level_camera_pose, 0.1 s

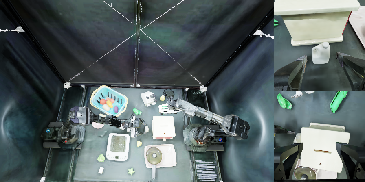R 226 1041 347, -14 98 11, 98 13 12, 60. L 87 1206 277, 88 47 -4, -3 -3 -100, 59. Camera 1261, 3 90 44, 100 -3 0
R556760337486598511598513512060 L522802319588547496497497400059

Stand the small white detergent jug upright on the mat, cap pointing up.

L518788319589545496497497400060
